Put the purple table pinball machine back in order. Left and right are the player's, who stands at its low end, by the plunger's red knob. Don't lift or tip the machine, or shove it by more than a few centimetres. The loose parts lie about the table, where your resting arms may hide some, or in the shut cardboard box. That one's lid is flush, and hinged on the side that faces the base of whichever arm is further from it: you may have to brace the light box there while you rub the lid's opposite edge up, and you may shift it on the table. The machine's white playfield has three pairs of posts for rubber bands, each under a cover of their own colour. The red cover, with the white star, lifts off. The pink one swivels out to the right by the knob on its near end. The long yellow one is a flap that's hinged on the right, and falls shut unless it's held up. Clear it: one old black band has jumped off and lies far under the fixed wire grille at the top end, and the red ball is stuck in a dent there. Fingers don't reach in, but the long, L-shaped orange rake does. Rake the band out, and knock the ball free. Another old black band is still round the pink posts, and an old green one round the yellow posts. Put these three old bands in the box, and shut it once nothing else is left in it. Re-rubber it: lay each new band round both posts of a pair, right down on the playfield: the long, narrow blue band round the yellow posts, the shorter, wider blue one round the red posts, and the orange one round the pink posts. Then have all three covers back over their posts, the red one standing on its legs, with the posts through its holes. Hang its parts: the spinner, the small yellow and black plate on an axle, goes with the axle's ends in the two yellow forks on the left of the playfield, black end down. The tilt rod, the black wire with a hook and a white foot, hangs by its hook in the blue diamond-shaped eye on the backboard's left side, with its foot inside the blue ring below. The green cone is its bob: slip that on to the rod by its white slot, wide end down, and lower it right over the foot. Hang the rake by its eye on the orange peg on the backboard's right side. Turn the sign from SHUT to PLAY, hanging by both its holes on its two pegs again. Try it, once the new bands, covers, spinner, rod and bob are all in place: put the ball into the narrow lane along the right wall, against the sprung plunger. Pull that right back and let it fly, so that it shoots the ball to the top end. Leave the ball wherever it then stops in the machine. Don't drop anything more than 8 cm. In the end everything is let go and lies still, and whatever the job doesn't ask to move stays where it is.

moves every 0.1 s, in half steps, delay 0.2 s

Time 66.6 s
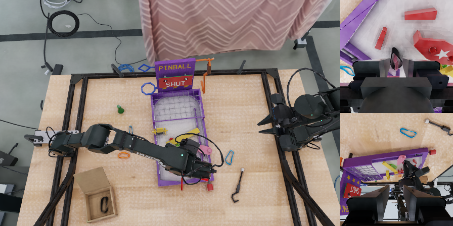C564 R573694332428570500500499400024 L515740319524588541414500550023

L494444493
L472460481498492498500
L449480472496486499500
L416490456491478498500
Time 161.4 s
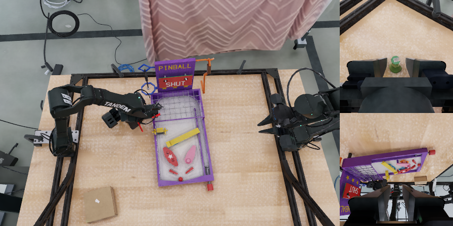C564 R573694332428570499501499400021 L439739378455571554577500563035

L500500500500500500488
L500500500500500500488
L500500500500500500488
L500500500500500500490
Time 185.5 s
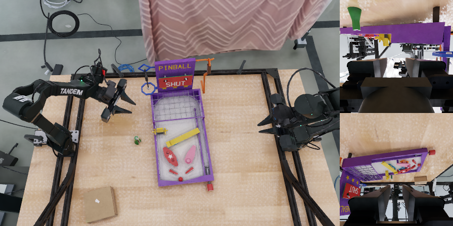C564 R573694332428570499501499400021 L459720362588526461542494590035

L485552438506536519500
L490532461504524511500
L497514484501510504500
L499504494
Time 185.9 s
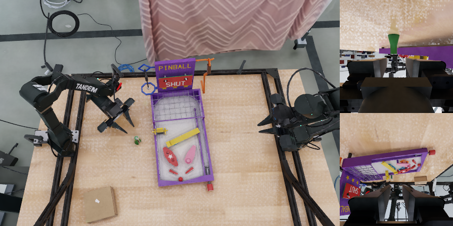C564 R573694332428570499501499400021 L456732346567541438569498573035

hold
hold
hold
L510506490
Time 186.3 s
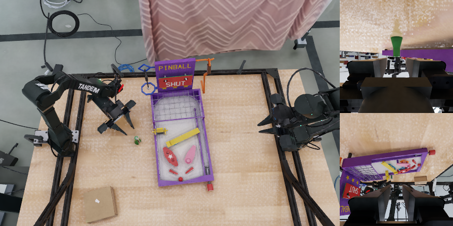C564 R573694332428570499501499400021 L456733345565542436571499571035

L519512482
L531520471
L536522464
L527518472
L517512482
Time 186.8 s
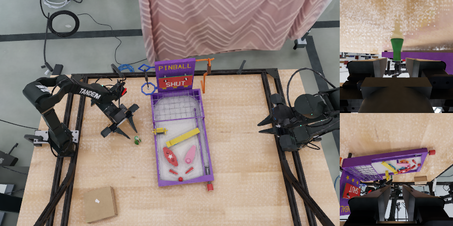C564 R573694332428570499501499400021 L460736340564542436571499571035

L507506493
L501502496
hold
hold
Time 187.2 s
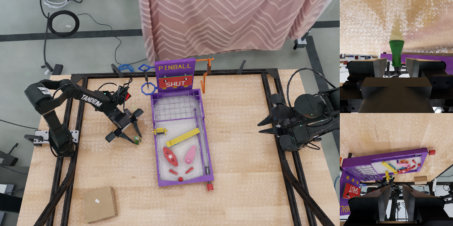C564 R573694332428570499501499400021 L463738337565542436571499571035

L500502500502500500494
L500502500502500500494
L500500500500500500488
L500500500500500500488
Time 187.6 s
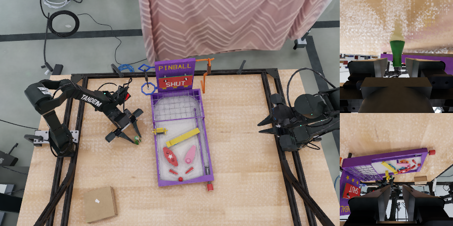C564 R573694332428570499501499400021 L463738337564542436570499571032

L500500500500500500488
L500500500500500500488
L500500502500500500490
L500500500500500500491
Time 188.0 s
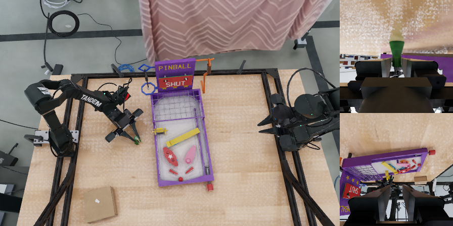C564 R573694332428570499501499400021 L463738337564543436570499571018

L500500500500500500494
L500500498500500500494
L500500500500500500504
hold
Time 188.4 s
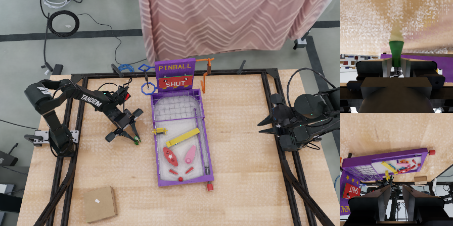C564 R573694332428570499501499400021 L463738337564543436571499571016

hold
hold
hold
L498480500
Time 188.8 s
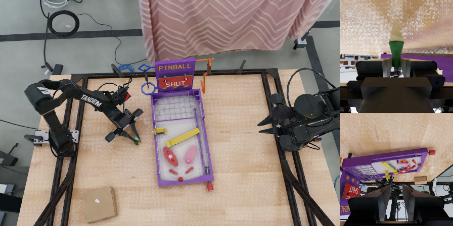C564 R573694332428570499501499400021 L463738337564543436571499571016

L496462503
L489446515500496500500
L480438522500494500500
L488448533500476500500
L502462538500458498500
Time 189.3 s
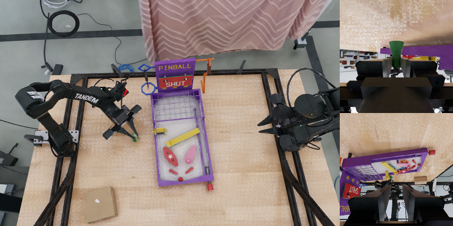C564 R573694332428570499501499400021 L462732338565543437570500572016

L515468552499436496500
L519466563499422496500
L520464567499414496500
L518462568499414494500
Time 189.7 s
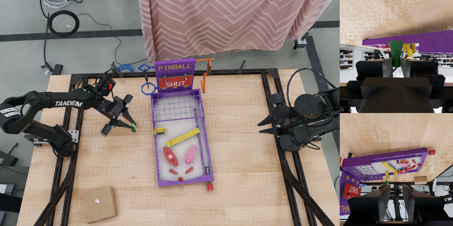C564 R573694332428570499501499400021 L462722348583542462542498591016

L516462568501414494500
L514460571499414494500
L512462569497414496500
L512462571499414496500
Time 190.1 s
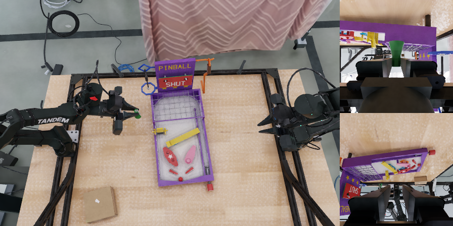C564 R573694332428570499501499400021 L466715361590540516484498599016

L510462567499416496500
L509464565499418496500
L512476557499434496500
L510488551499450496500
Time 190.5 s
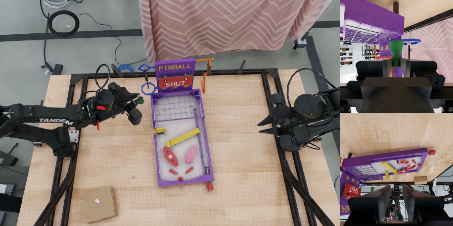C564 R573694332428570499501499400021 L468708375567538564432497573016

L512504540500474498500
L515512532500490500500
L510510518
L505504505
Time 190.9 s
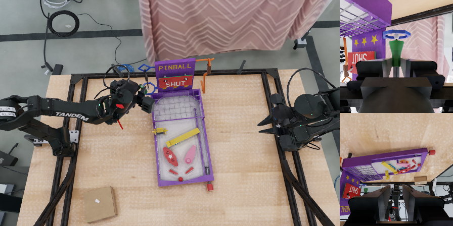C564 R573694332428570499501499400021 L470707384546537581413499550016

hold
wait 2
L504500509
L510500518
L513498522502500498500
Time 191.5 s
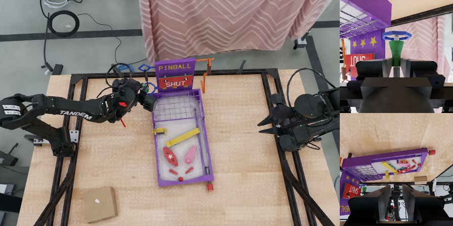C564 R573694332428570499501499400021 L471708386546538581413498550016

L514496520504500497500
L511498516505500497500
L507498513505500497500
L503500505
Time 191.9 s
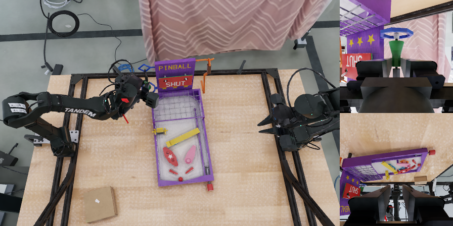C564 R573694332428570499501499400021 L474707390546536581413499550016

hold
hold
hold
hold
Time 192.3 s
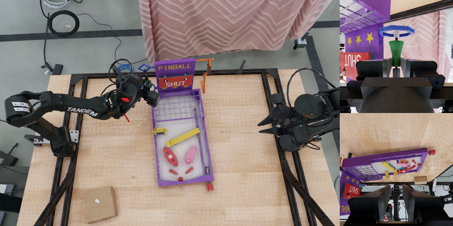C564 R573694332428570499501499400021 L474707391546534582413499550016

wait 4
L500506500
L500512502
L500516498496500503500
L499518496495500505500
L499518496493500504500
L498518498493500504500
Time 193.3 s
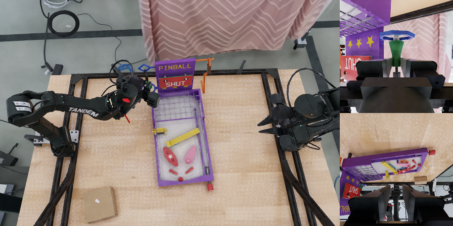C564 R573694332428570499501499400021 L474710391546535581413498550016

L498518500495500503500
L500516500
L500510500
L500504500
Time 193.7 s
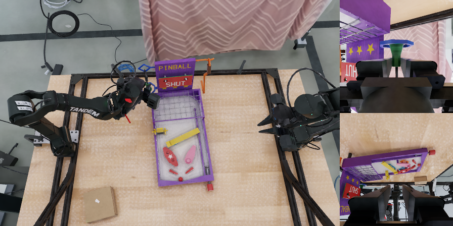C564 R573694332428570499501499400021 L474713391545539580413498550016

L498506500
L498506500
hold
hold
hold
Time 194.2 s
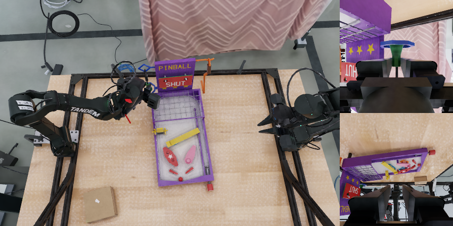C564 R573694332428570499501499400021 L474713391546539580413499550016

L500504498
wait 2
L500500500498500500519
L500500500498500500519
L500500500498500500513
L502492502
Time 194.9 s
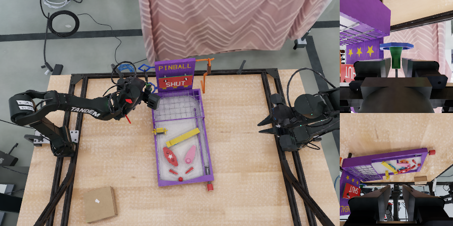C564 R573694332428570499501499400021 L474714390545541580413498550026

L493488487
L484482471
L482474451499498496500
L482470442498496492500
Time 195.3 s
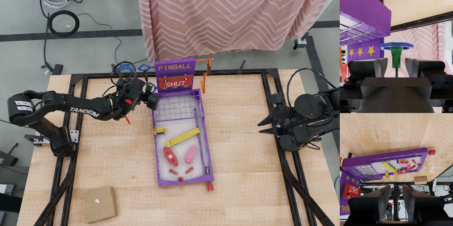C564 R573694332428570499501499400021 L473713389545541579413498550033

L515464444493486477500
L545464448489480464500
L565464460482476440500
L568470474479478425500
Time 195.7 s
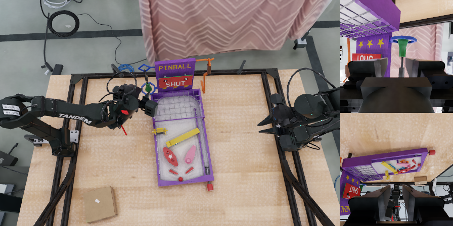C564 R573694332428570499501499400021 L474707378544538581411508545033

L562482495475484415500
L555490509473488409500
L549494519473490406500
L551496518472494404500
